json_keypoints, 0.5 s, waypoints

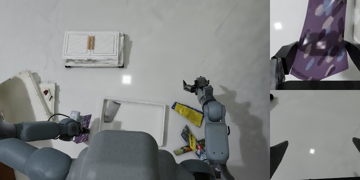R 536 -326 224, 78 22 -59, 28 -96 0, 101. L 220 298 98, 10 0 -100, -11 -99 -1, 73. Camera 36 -27 1518, 30 2 -95, 5 -100 0
{"right": {"points": [442.6, -352.3, 294.7, 519.0, -267.4, 223.7, 552.6, -384.0, 224.3]}, "left": {"points": [208.7, 298.0, 217.7, 214.9, 251.8, 97.8, 225.5, 344.3, 98.8]}}

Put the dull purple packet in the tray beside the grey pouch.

{"left": {"points": [261.8, 97.2, 201.3, 270.0, 56.1, 82.1, 278.0, 134.6, 81.7]}}
